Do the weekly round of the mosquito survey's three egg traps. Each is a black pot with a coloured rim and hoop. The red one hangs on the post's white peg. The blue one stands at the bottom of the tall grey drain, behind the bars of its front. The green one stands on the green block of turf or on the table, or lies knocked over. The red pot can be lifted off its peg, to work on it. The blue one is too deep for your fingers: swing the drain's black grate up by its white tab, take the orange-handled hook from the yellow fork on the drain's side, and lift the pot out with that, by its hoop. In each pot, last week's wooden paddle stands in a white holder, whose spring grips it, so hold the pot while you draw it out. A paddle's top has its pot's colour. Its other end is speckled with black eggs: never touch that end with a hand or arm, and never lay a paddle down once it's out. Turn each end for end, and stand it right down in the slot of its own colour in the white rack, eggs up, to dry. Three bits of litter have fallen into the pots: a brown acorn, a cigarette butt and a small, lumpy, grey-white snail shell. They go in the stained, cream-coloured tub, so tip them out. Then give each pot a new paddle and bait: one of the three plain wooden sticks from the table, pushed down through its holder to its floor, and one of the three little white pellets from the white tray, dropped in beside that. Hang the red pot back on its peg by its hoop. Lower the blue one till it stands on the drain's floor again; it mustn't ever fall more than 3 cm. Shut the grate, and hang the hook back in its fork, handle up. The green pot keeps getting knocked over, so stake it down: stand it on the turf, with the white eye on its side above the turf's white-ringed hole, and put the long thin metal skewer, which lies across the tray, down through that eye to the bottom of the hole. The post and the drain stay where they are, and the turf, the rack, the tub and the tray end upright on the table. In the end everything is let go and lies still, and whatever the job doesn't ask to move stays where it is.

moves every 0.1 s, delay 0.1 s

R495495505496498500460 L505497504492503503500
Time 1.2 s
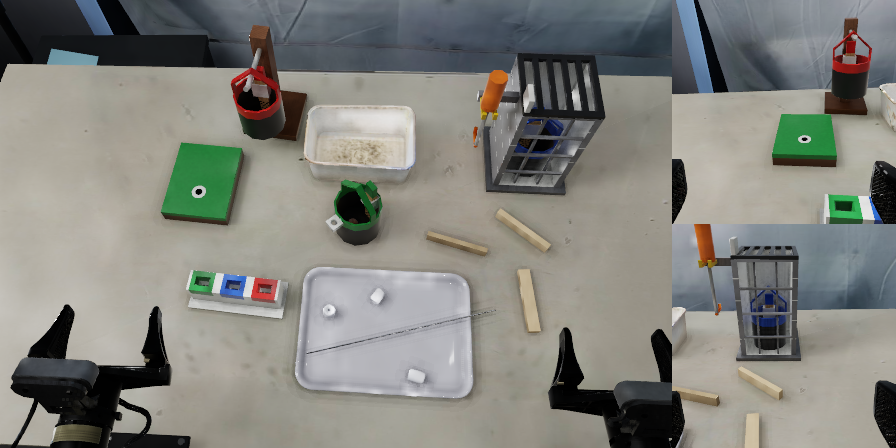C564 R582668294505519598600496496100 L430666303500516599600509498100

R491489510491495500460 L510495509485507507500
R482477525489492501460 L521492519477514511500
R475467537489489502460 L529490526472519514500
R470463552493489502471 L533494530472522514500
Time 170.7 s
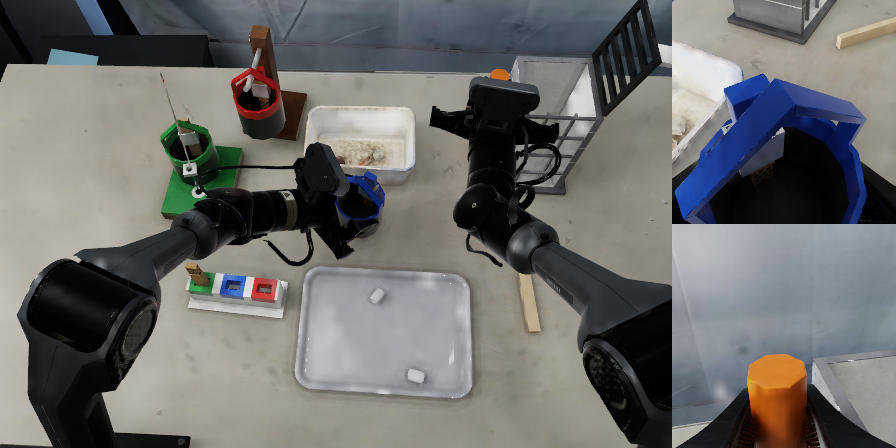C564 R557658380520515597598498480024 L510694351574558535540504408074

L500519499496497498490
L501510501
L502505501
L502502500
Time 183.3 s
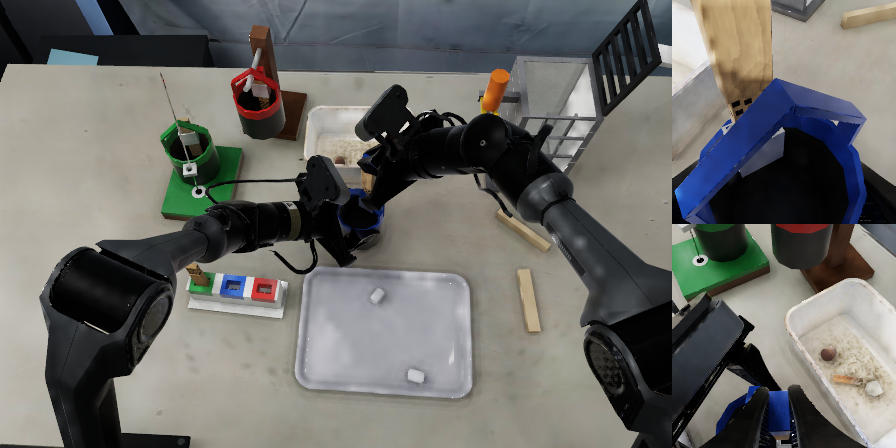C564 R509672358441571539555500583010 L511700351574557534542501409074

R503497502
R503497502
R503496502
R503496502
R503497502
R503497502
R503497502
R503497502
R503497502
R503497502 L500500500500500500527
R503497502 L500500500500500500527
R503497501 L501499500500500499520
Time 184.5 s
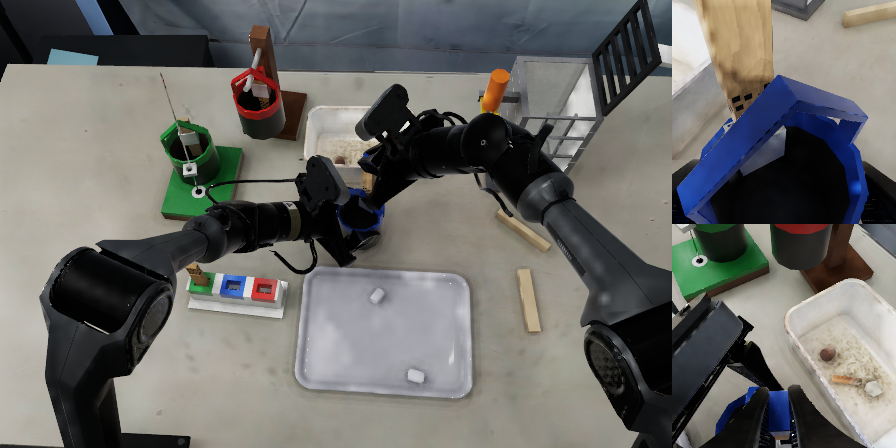C564 R509672359441571539555499583010 L510701351573559535543501410096

R502497501 L503497499
L503496499
L503496499
L503495500
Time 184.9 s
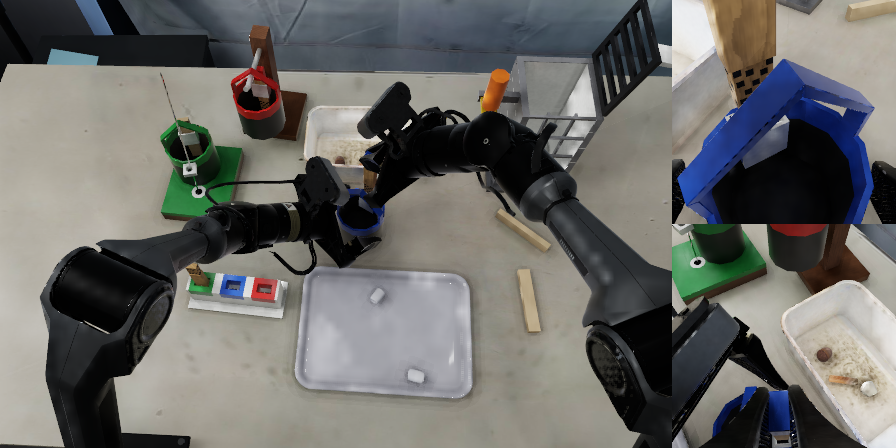C564 R510671359441570540555499583010 L510701351573559535543501410099

L503495500
L504495500
R503492505 L492487493
R505484509 L481478487
R502466505497502503492 L473464479501500495460
R498456497493504506492 L472453475501499491460
R492452486485510512492 L478440466499495481473
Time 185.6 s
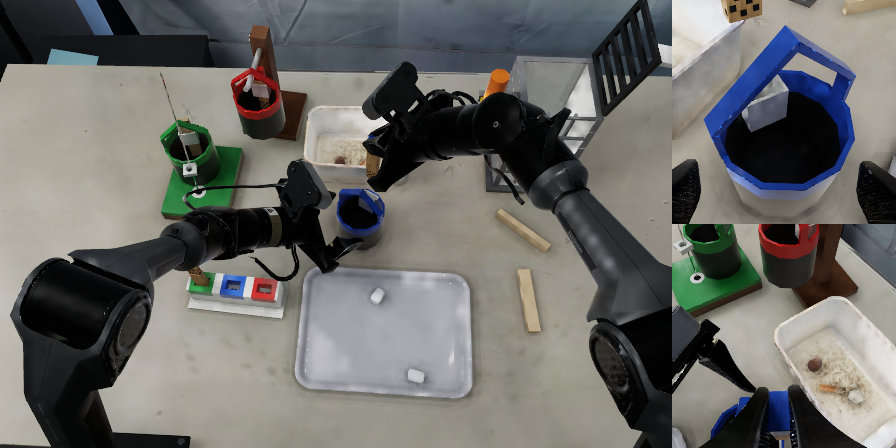C564 R510661361440569540557502582010 L501695346573558536545499411066

R488451478480516517492 L483432460497492473492
R486454473474520522492 L486426457496490468500
R483458469471522524492 L486423458496489466500
R480463467468521526492 L486423458496488466500
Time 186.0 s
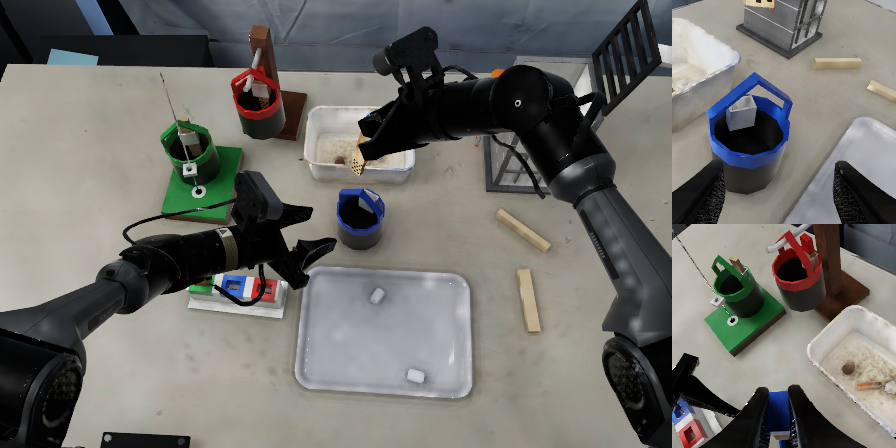C564 R508645354434564539570533564010 L493675333582540542553479417059

R478465465467521527492 L485424458496488466500
R479469465465519527492 L485426459496488467500
R481474465464518527492 L484429460496489468500
R482477466463517526492 L484431461496489469500
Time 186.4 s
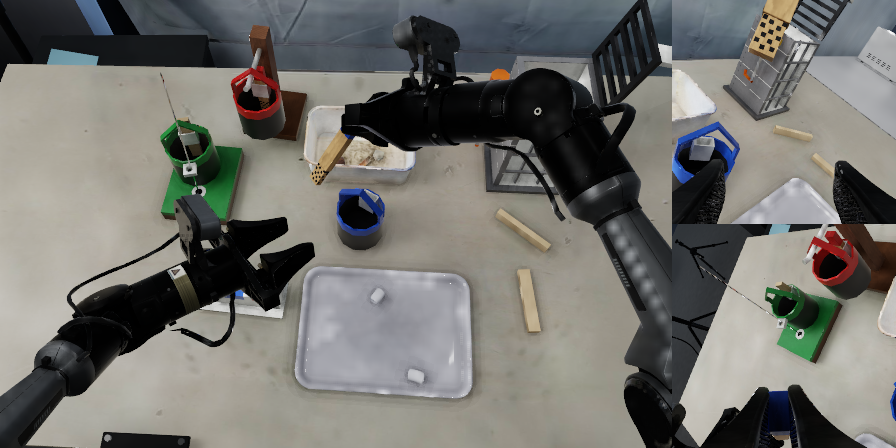C564 R502633344425555536565571528010 L487653320583515553554456428059

R483479466462516526492 L483434461496489469500
R484480467462515525492 L484443467496490473500
R485481469462515525492 L486451471496492477500
R487484473464513523492 L492464481498495484500
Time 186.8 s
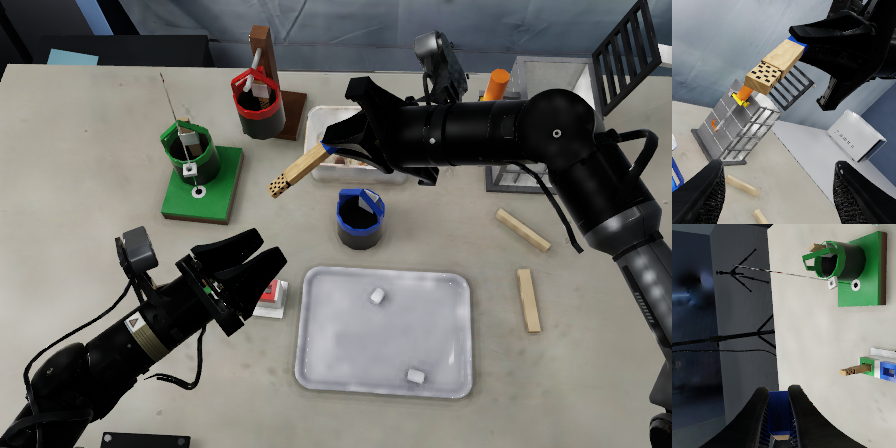C564 R497627333417547531546588490010 L481636311578497562548439437059

R489487476466512521492 L496474489499497488500
R491492480470509518492 L501479496501499492500
R492495482472508516492 L505482500503500495500
R493498485476507514492 L507483503504500497500
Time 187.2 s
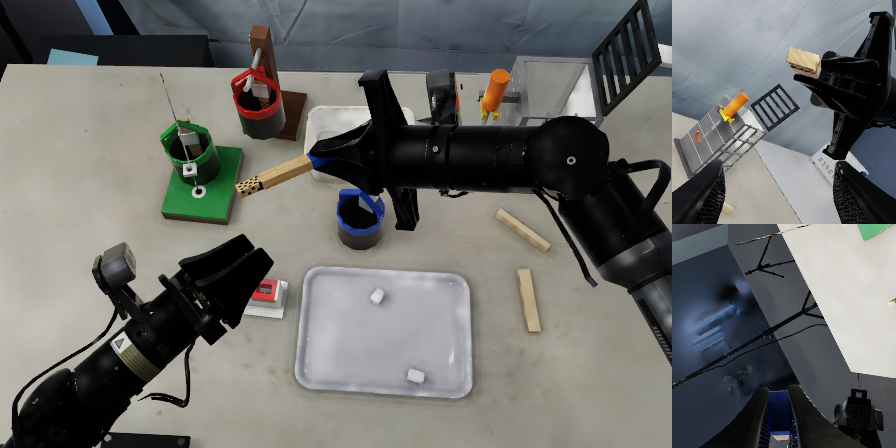C564 R494621324411536527519585451010 L480630307574490566543430442059

R493501487479506512492 L509485505504500498500
R494504489481505511492 L506488505503500499500
R495508490481504510492 L504489502503501499500
R496520490482504510492 L502490500503501499500
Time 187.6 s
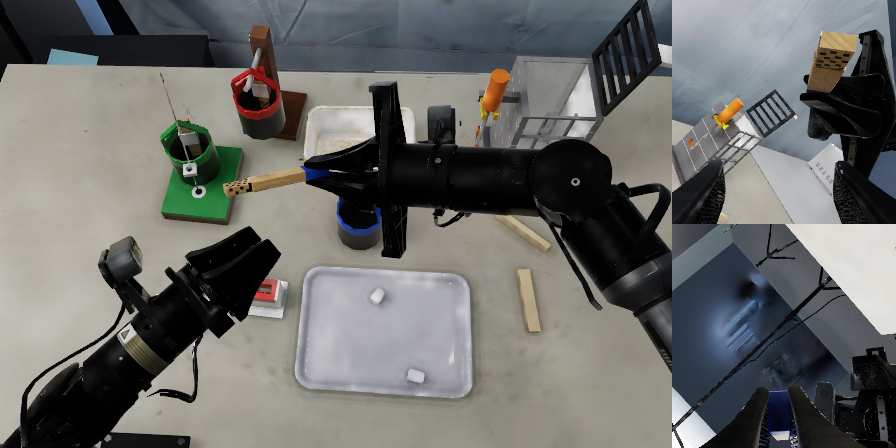C564 R492621319408531526507576435010 L481629309574490567542430442059

R496530490482504510492 L502490499503501499500
R497532493487503507492 L502490499504501499500
R498529496493503504492 L502490499504501499500
R498518498497502502492 L502490499504501499500
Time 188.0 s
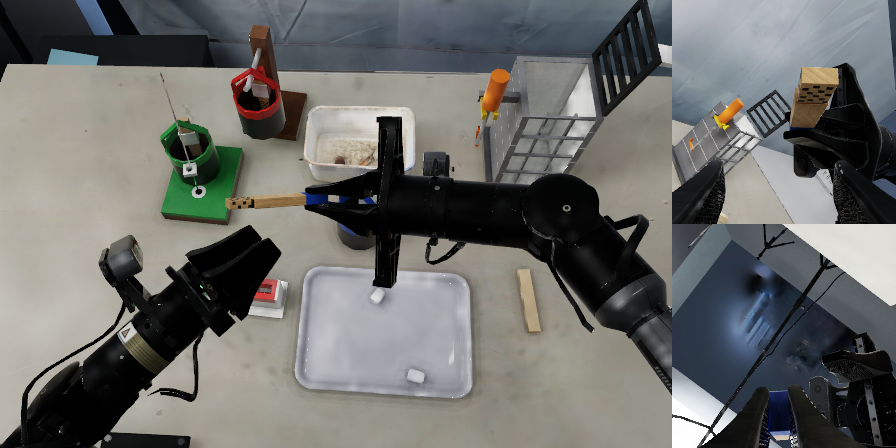C564 R492629316407526524498563423010 L482629309574490567543431442059

R498510499 L502490498503501499500
R498504500 L502490498503501499500
R498504499 L502490498503501499500
R498504499 L502489498503501498500
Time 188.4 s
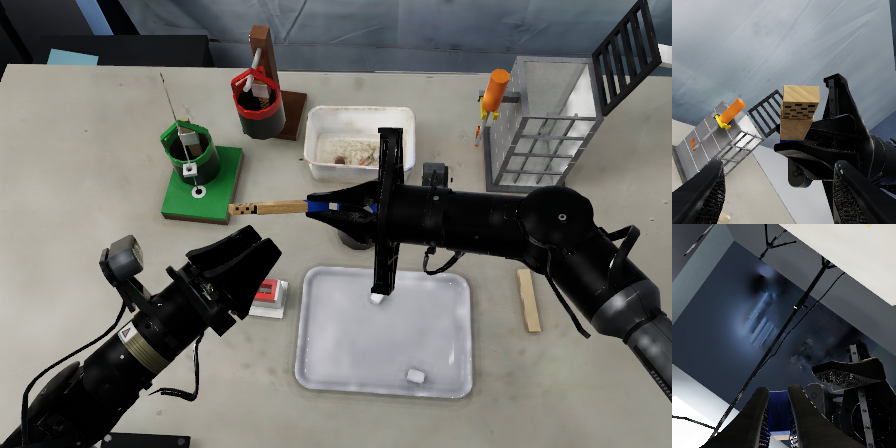C564 R492631316407525525496562422010 L482629309574490567543431442059

R498504500 L502489498504501498500
R498504500 L502489498504501498500
R498504499 L502490498504501499500
R498504499 L502490498503502499500
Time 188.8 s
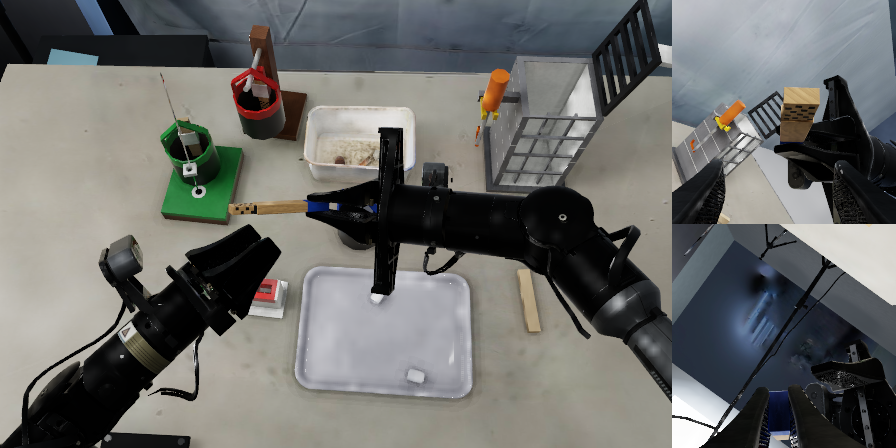C564 R492631316407525525496562422010 L481629309573489567543431442059

R498504500 L502491498503502499500
R498504500 L502490498503502499500
R498504500 L503489497504502499500
R498504499 L503489497504502498500
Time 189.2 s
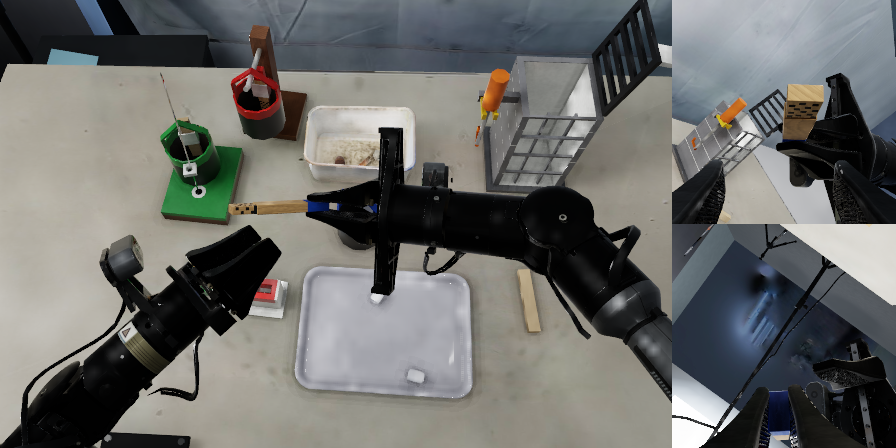C564 R492631316407525525496562422010 L481629309574491567543431443059

R498505499 L503489497504502498500
R498504500 L502488498504501498500
R498504500 L502489498504502498500
R498504500 L502489498504502498500
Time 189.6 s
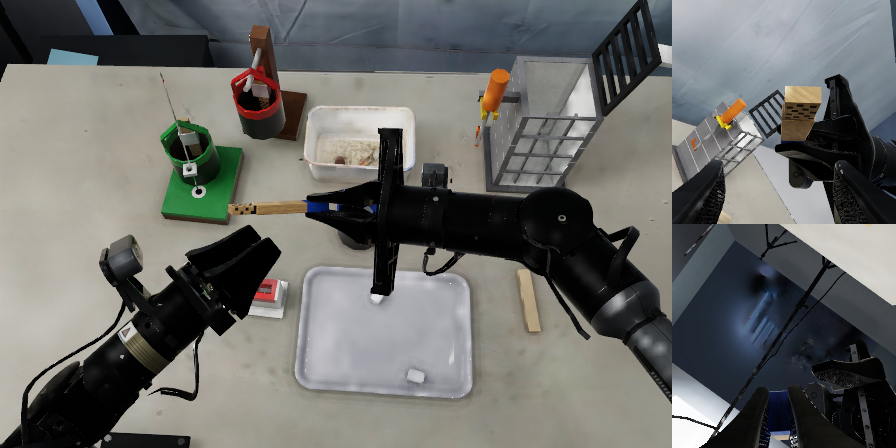C564 R492631316407525525496562422010 L481629309574490567543431442059

R498504500 L503489497503502498500
R498504500 L503490497503502499500
R498504500 L502491498503501499500
R499504500 L502490498503501499500
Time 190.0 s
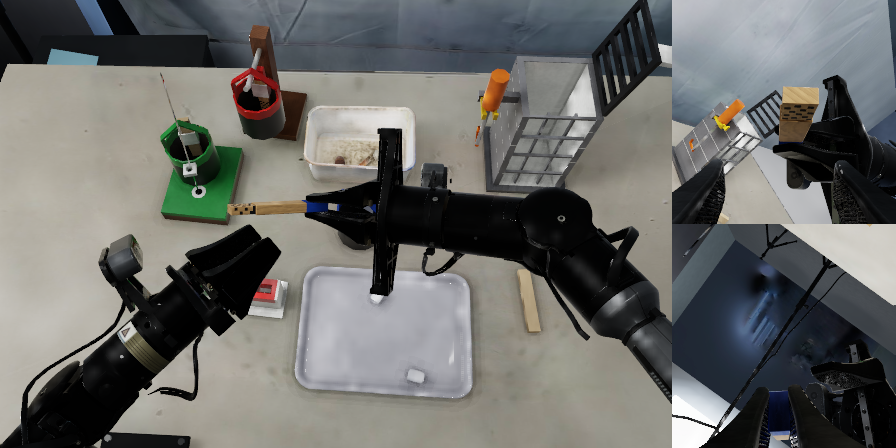C564 R491631316407525525496562422010 L481629309574490567543431442059

R500503500 L502490498503501499500
R500502500 L502490498504501499500
L502490498504501499500
L502489498504501499500
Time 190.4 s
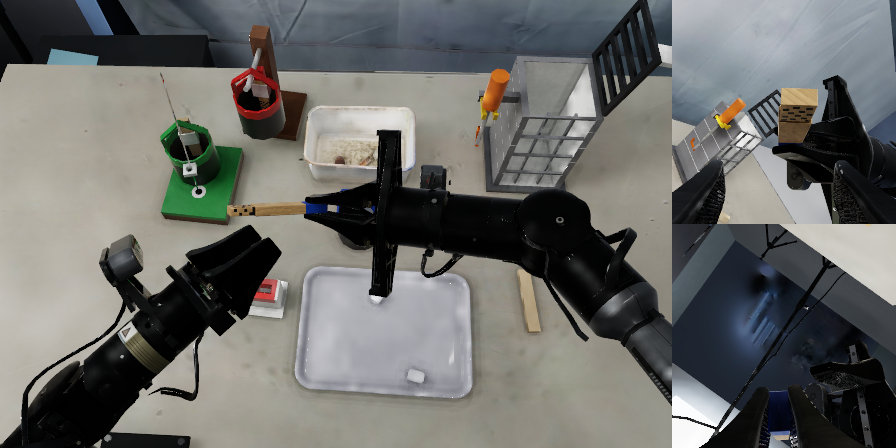C564 R491632316407525525496562422010 L481629309574490567543431442059

L502490498503502498500
L502490498503502498500
L502490497503502498500
L503490497504502499500
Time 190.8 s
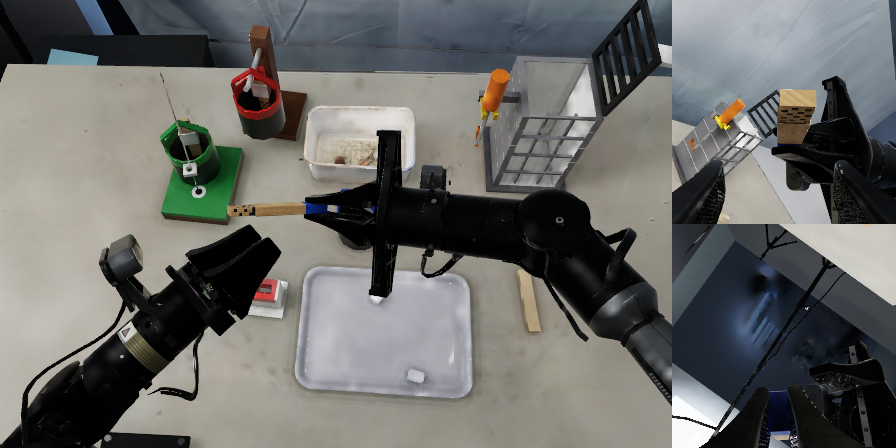C564 R491632315407525525496562422010 L481629309574490567543430442059

L503490497504502499500
L503490497504501499500
L503490498504501499500
L502490498504501499500
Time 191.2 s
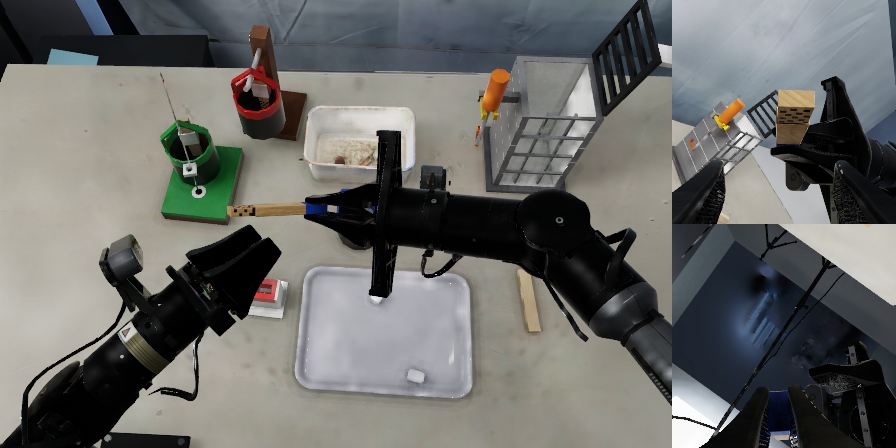C564 R491632315407525525496562422010 L482629309574490567543431442059

L501491499503501499500
L502491498503501499500
L502491498503501499500
L501491498503501499500
L501491498503501499500
L501491498503501499500
L502491498503501499500
L502491498503501499500
L501491498503501499500
L501490498503501499500
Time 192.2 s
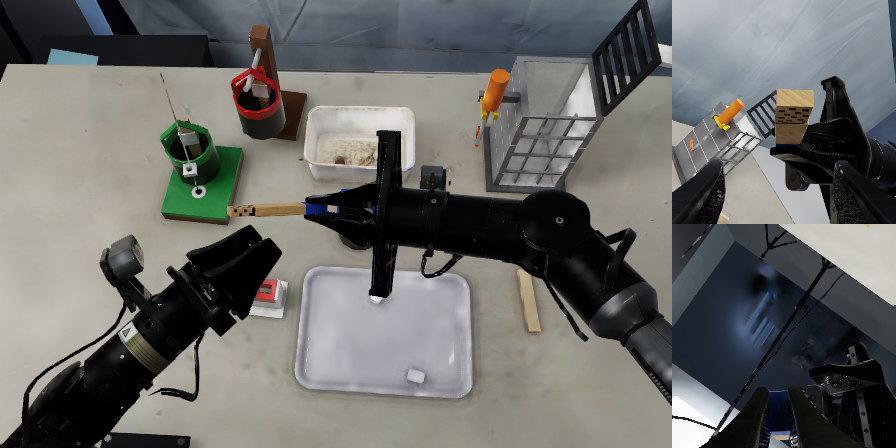C564 R491632315407525525496562422010 L482629309574490567543431442059

L501490498503501499500
L501490498503501499500
L501490498503501499500
L501490498504501499500
L501489498504501499500
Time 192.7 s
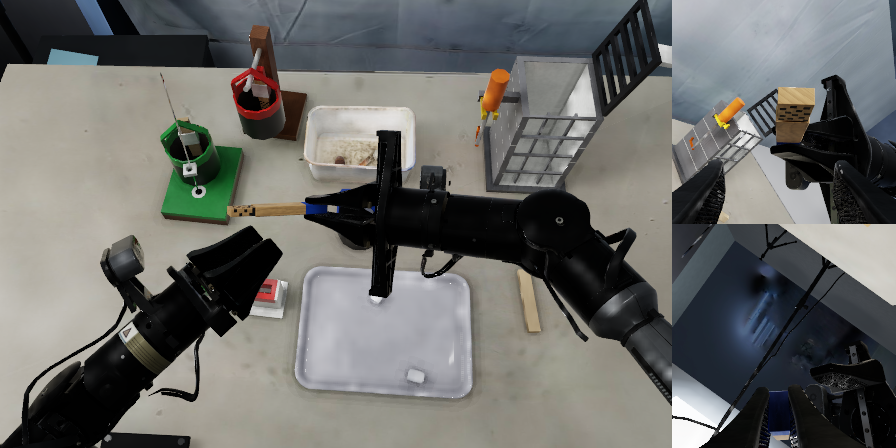C564 R491632315407525525496562422010 L482629309574490567543430442059

L502489498504501499500
L502489498504501499500
L501489498504501499500
L501489498503501498500
L501489499503501498500
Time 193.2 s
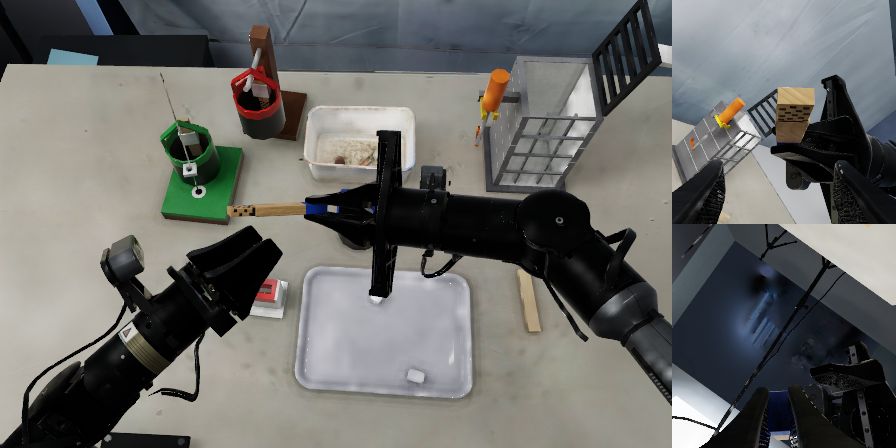C564 R491632315407525525496562422010 L482629309574490567543431442059

L501490498503501498500
L504489502503501499500
L507489506503501499500
L506489506503500499500
L504489502504501499500
L502489500504501499500
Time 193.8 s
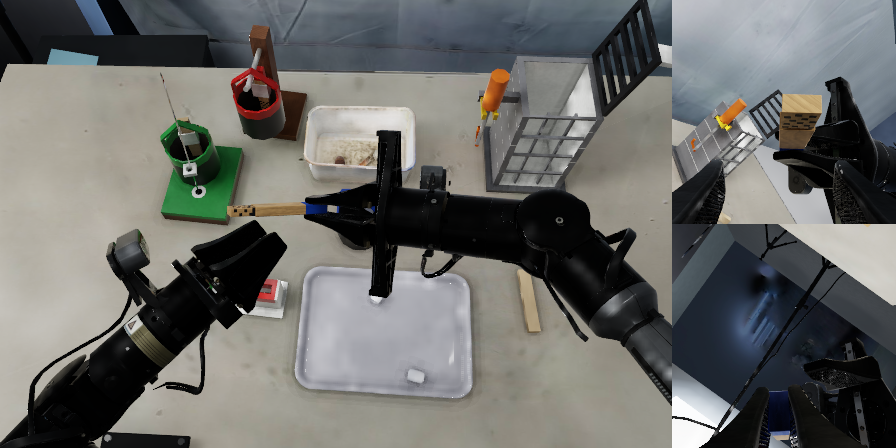C564 R491632315407525525496562422010 L483629311574491567543431443059

L502489499503501499500
L503489498503501499500
L502489499503501499500
L502490499504501499500
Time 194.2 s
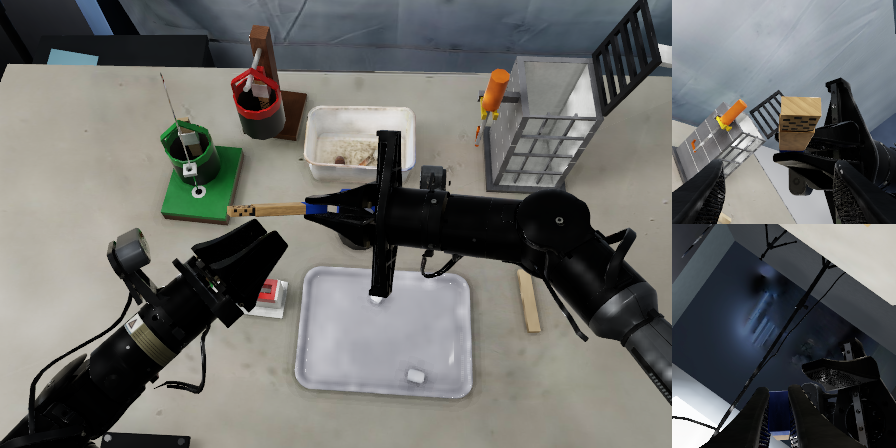C564 R491632315407525525496562422010 L483629311573491567544431443059

L502489498504501498500
L502489498504501498500
L502489498503501498500
L502490498503502499500
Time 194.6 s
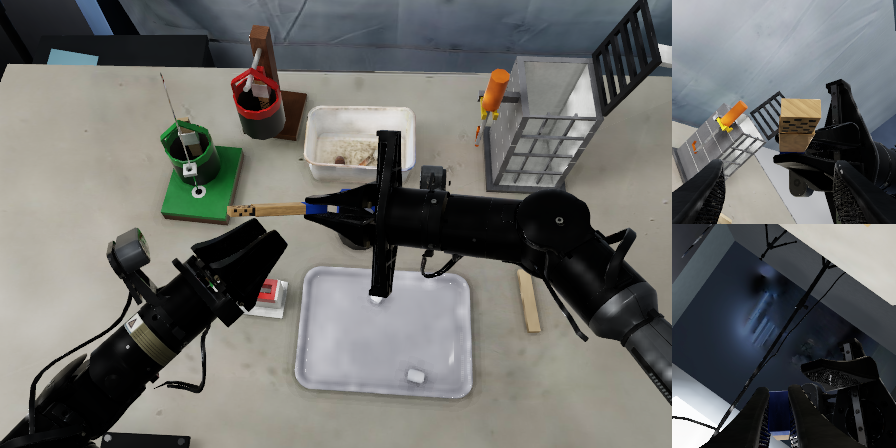C564 R491632315407525525496562422010 L483628311573491567544431443059

L502490498503502499500
L502490498503502498500
L502489498504501498500
L502488498504501498500
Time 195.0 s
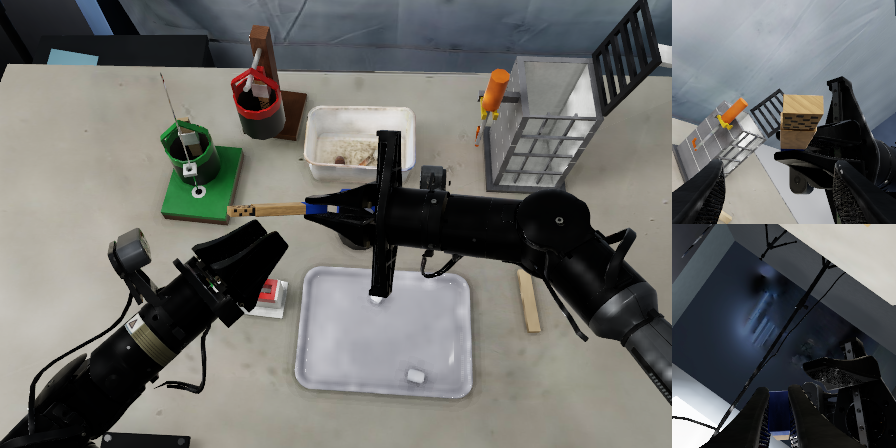C564 R491632315407525525496562422010 L483629311574491567544431443059

L502489498504501498500
L502490498504502499500
L502490498504502499500
L503490498504502499500
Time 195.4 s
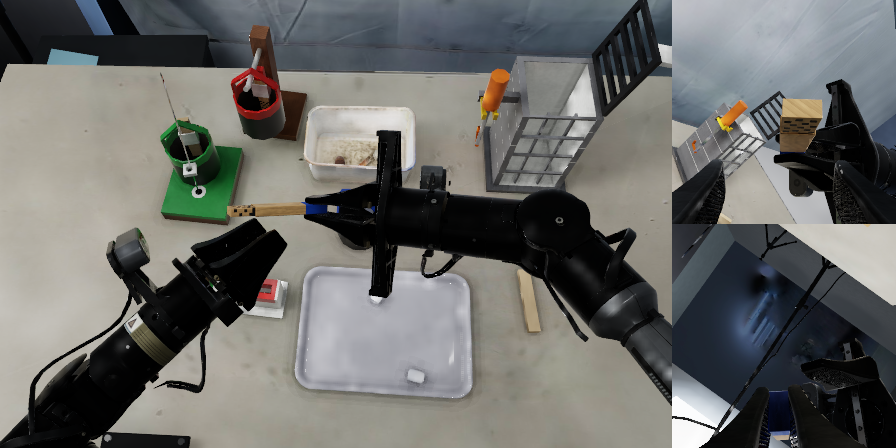C564 R491632315407525525496562422010 L483629311573491567544431443058

L503490497503502499500
L503490497503502498500
L502489498503501498500
L502489498504501499500
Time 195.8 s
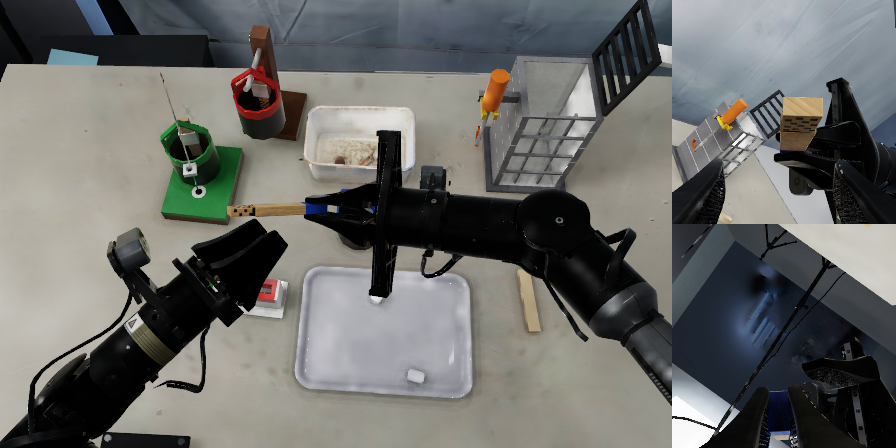C564 R491632315407525525496562422010 L483629311574491567544431443058

L502489498504501499500
L502490498504501499500
L502490498504501499500
L502490498503501498500
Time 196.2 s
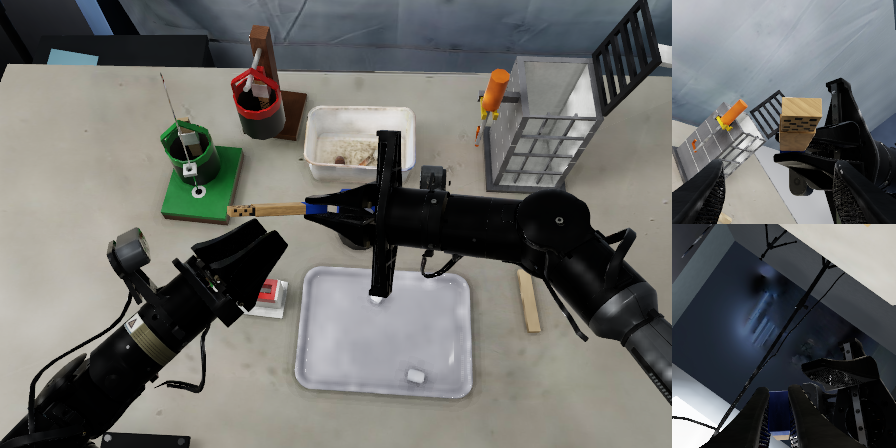C564 R491632315407525525496562422010 L483629311573491567544431442058

L502490498503501498500
L502490498503501499500
L502490498503501499500
L502490498503501499500
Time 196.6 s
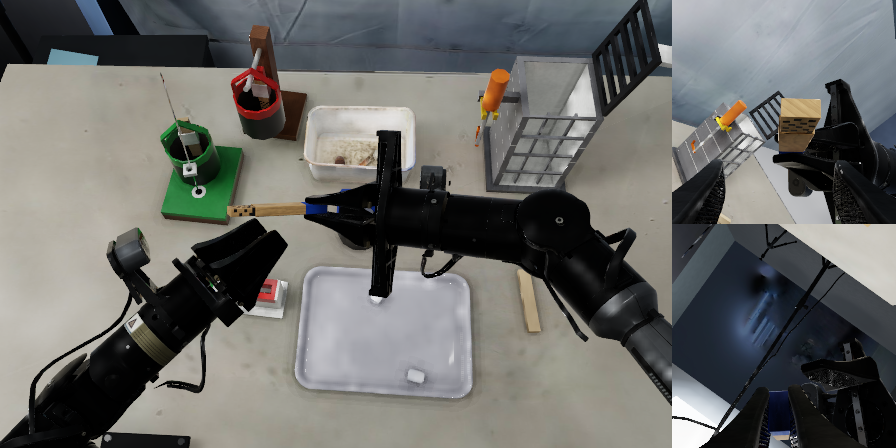C564 R491632315407525525496562422010 L483629311573491567544431443058

L502490498504502499500
L502489498504501499500
L502489498504502498500
L502489498504501499500
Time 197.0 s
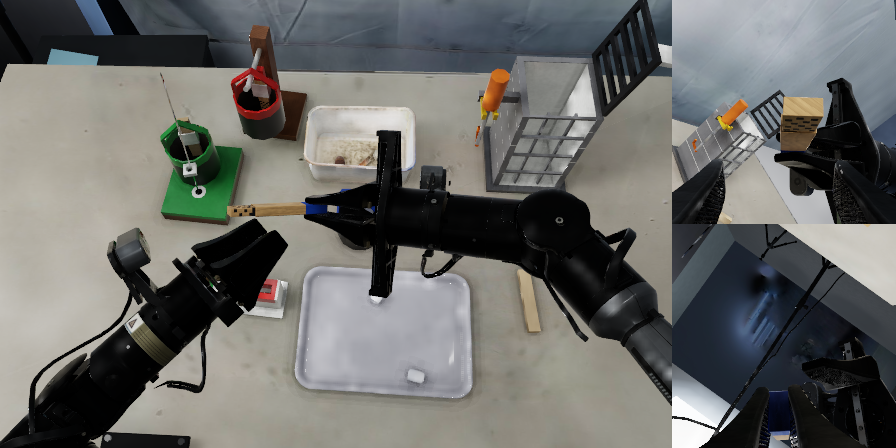C564 R491632315407525525496562422010 L483629311573491567544431443058

L502489498504502498500
L502490498504502499500
L502489498503501498500
L503490497503501499500
L502490498503501499500
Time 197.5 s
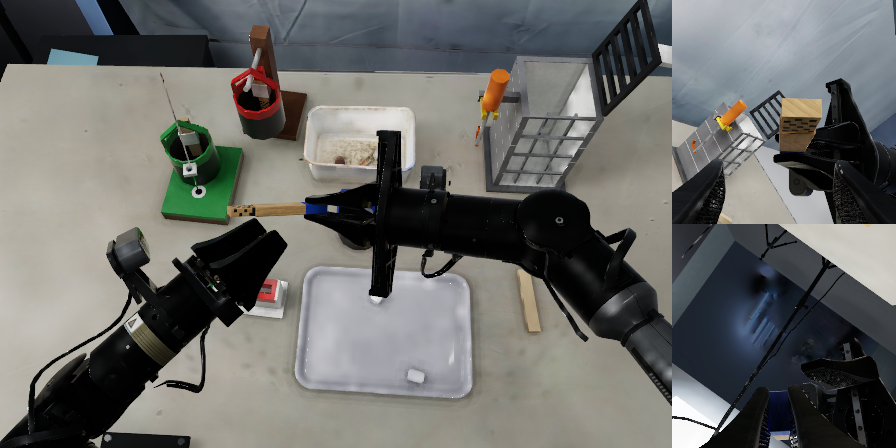C564 R491632315407525525496562422010 L483629311574491567544431443058

L502490498504501499500
L502489498504501498500
L502489498504501498500
L502489498504502498500
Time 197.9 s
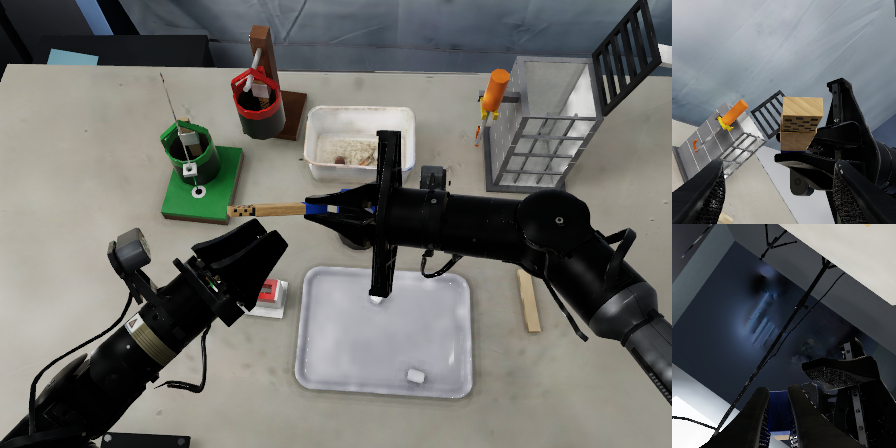C564 R491632315407525525496562422010 L483629311573491568544431443058

L502490498503502499500
L502490497503502499500
L503490497503502499500
L502489498504501498500
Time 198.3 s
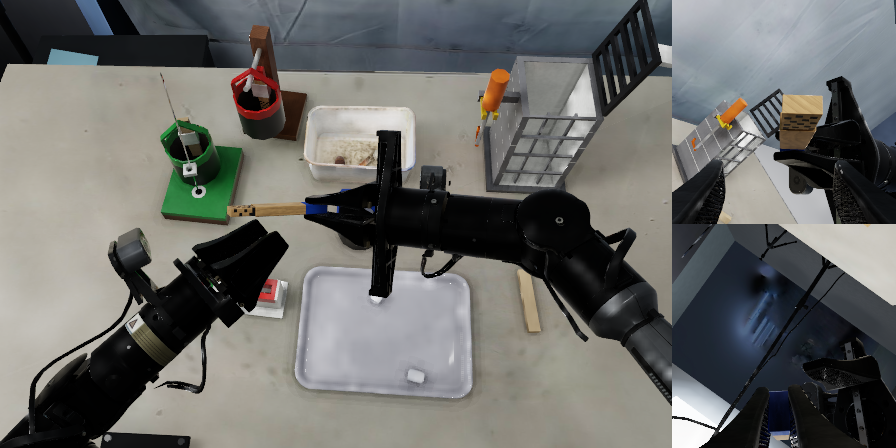C564 R491632315407525525496562422010 L483629311574491567544431443058

L501489498504501498500
L501489499504501498500
L502489498504501499500
L502489498504501499500
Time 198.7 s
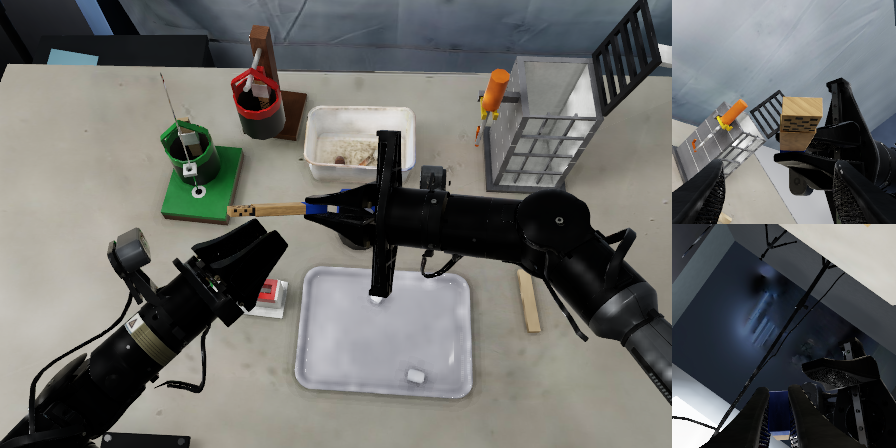C564 R491632315407525525496562422010 L483629311573491567544431443058

L502489498504501499500
L502489498503501498500
L502490498503501498500
L502490498503501498500
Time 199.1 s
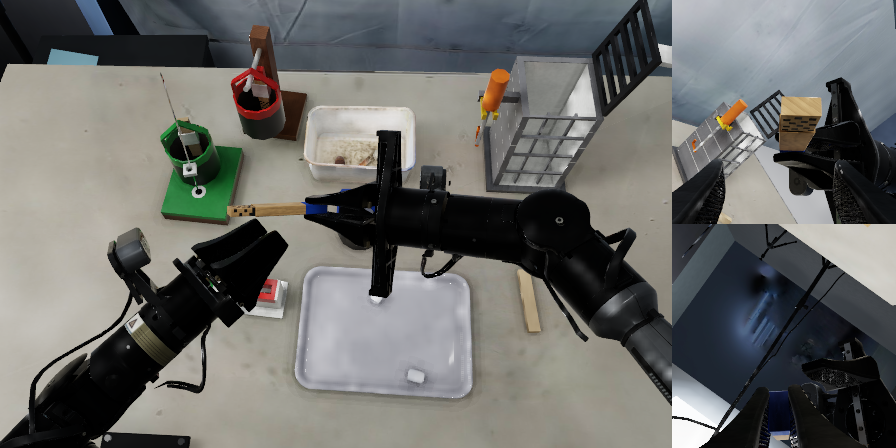C564 R491632315407525525496562422010 L483629311573491567544431443058

L502490499504501499500
L502490499504501499500
L502490498504501499500
L502490498503501499500
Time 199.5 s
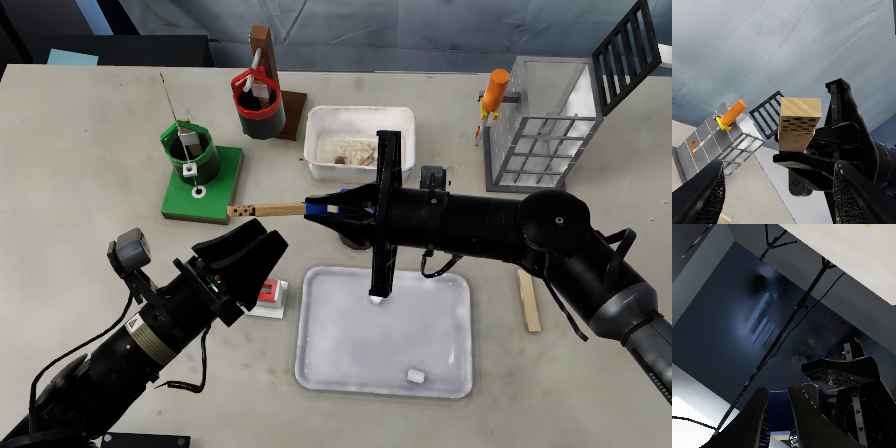C564 R491632315407525525496562422010 L483629311573491567544431443058

L502490498503501499500
L502490498503501498500
L502490498503502498500
L502489498504502498500
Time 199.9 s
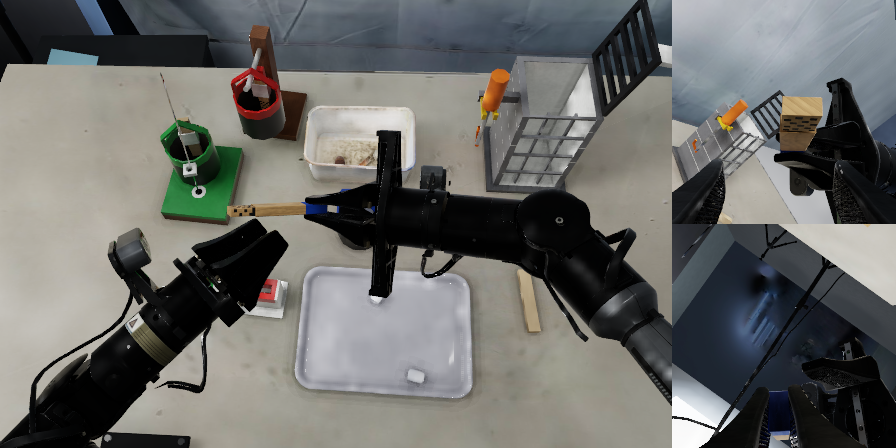C564 R491632315407525525496562422010 L483629311573491567544431443058

L502489498504502498500
L503490498504502499500
L503490498503501499500
L502490498503501499500
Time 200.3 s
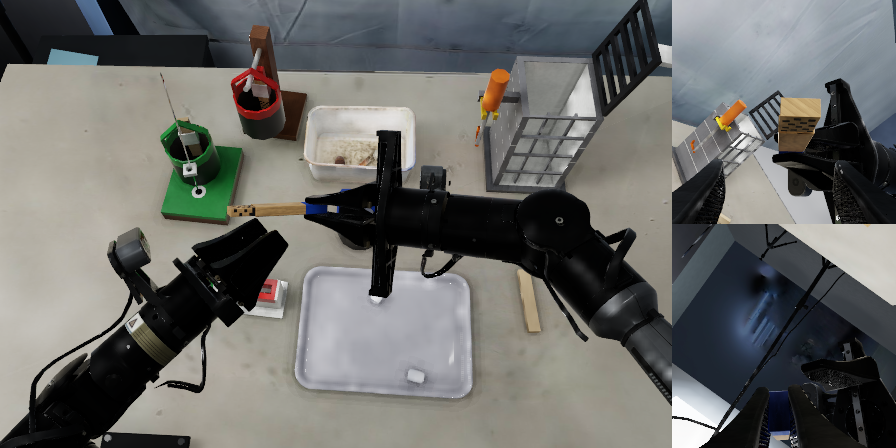C564 R491632315407525525496562422010 L483629311574491567544431443058

L502490498504501499500
L502489498504501498500
L502489498504501498500
L502490498503501498500
